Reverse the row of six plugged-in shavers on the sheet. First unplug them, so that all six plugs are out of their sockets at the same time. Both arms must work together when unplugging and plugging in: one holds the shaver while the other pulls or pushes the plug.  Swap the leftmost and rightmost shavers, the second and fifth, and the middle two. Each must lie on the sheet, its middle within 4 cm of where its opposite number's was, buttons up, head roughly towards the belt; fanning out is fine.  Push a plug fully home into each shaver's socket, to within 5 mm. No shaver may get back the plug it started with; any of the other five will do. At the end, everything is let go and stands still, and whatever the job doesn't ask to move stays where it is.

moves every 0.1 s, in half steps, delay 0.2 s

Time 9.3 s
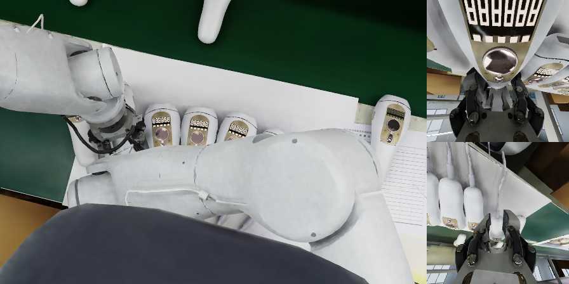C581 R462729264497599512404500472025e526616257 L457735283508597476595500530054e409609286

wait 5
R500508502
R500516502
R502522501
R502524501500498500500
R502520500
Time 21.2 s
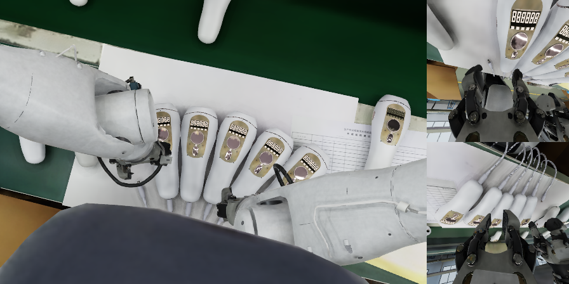C581 R511722256484597518402486489024e572600253 L471726272503599488598499517059e414606287

L513502501
L507506503
L506508501
L510510498e525498502
L510510498e529498501
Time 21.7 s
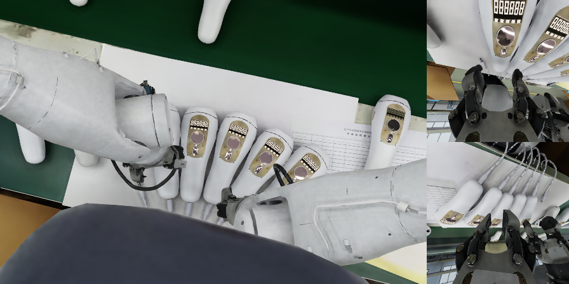C581 R511722256484597518402486489024e572600253 L475727272503599488599499517059e421605288

L506510501
L506510501
L504506499
hold
hold
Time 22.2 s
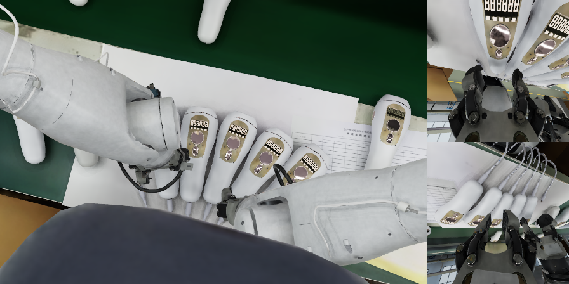C581 R511722256484597518402486489024e572600253 L477729271503599488599499517059e425607288

hold
L498514500500502500500
L496526499500506500500
L491536498498508500500
L489542498498508500500
L487540499500508500500
L487534497500510500500
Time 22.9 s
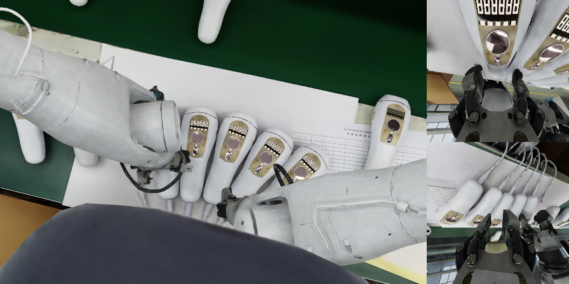C581 R511722256484597518402486489024e572600253 L476736272503599488599498511059e426610288

L487526497499510502500
L487522499500510502500
L489514498500506502481
L491506498499502502481
L494502499500500500486
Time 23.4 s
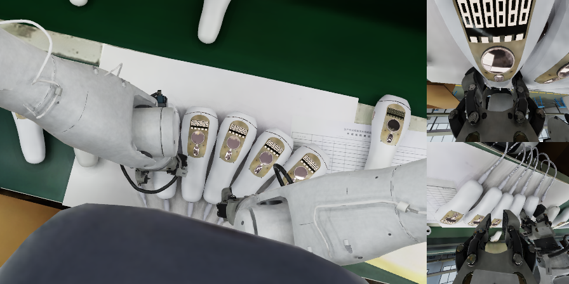C581 R511722256484597518402486489024e572600253 L475741271502599488600498504055e428613289

L494502499500500500486
L494502499500500502486
L494502499
L494502499
L494496501
